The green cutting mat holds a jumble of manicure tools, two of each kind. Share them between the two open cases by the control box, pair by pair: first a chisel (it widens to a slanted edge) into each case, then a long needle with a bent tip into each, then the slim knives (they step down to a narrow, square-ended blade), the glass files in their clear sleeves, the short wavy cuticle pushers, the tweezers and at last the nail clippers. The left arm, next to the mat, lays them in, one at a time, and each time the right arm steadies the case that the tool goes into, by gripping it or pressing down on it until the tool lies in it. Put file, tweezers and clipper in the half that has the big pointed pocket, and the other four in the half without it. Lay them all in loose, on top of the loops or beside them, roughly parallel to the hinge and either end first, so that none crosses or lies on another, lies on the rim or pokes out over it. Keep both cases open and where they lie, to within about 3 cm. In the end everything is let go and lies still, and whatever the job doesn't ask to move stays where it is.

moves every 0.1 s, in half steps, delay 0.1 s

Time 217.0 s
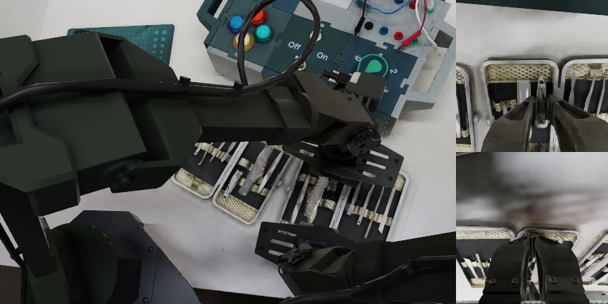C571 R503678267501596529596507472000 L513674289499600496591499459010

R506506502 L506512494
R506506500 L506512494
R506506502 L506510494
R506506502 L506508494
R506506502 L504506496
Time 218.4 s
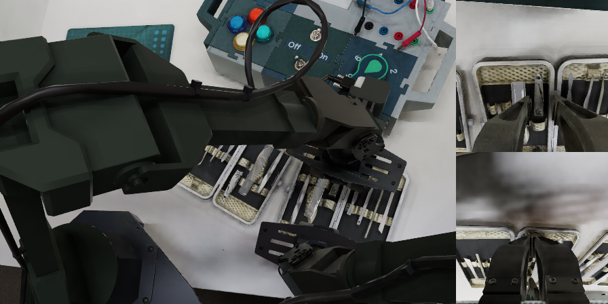C571 R503678267501596529596507472000 L513676288498600496590500457018

R506506500
R506506502
R506506502 L498482500500498500500
R506506502 L498462500500494500500
R506506500 L496438504502492500500
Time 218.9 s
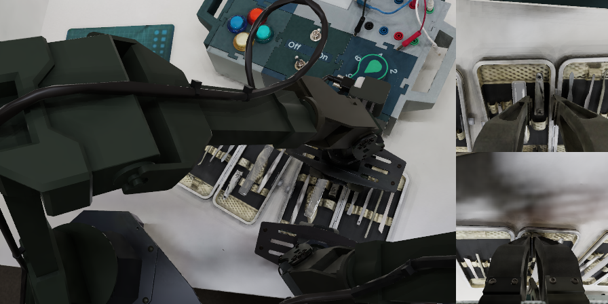C571 R503678267501596529596507472000 L513674287497600495591501458018

R506506502 L492420508502490498500
R506506502 L483416513502490498505
R506506502 L471418516502490498505
R506506502 L453428521502488500509
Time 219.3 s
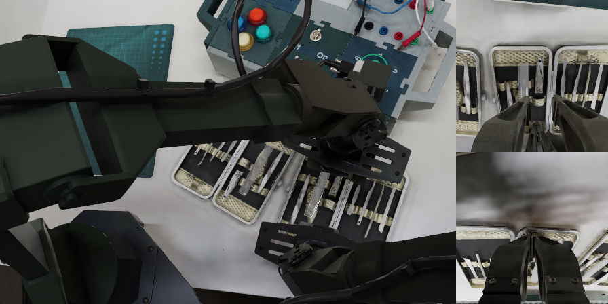C571 R503678267501596529596507472000 L512663288498600496592500460021

R506506502 L443438525502488500507
R504494504 L432454530500488500509
R500484504 L426470532500488500506
R498464502 L420486535500488500509
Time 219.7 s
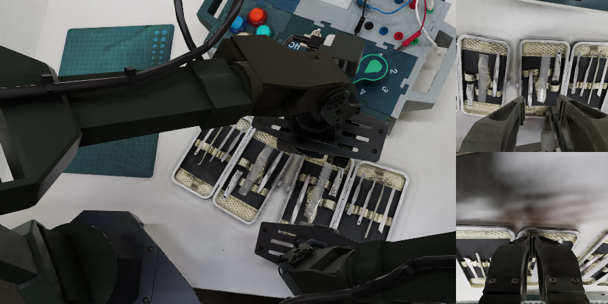C571 R503678267502596529596507473000 L504653292499600497594500465031

R498450500 L418494533500488502507
R496442500 L420498535500488500507
R496444502 L420498535502488500500
R504436504498502504514 L418500533502488500500
